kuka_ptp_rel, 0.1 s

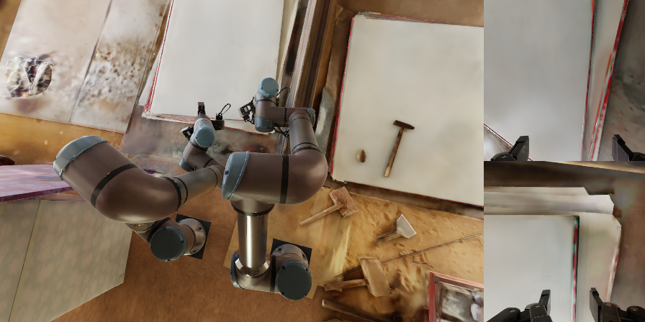R joints 98 -47 94 -137 -75 -87, 625 74 63, -3 25 -97, -99 -11 0, 46. L joints 67 -68 137 -180 -55 -119, 542 307 156, 48 43 -76, -82 -9 -57, 88. Camera 213 -87 1136, 16 15 -98, 23 -97 -11

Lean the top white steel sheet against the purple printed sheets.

R: GRIP(43.7)
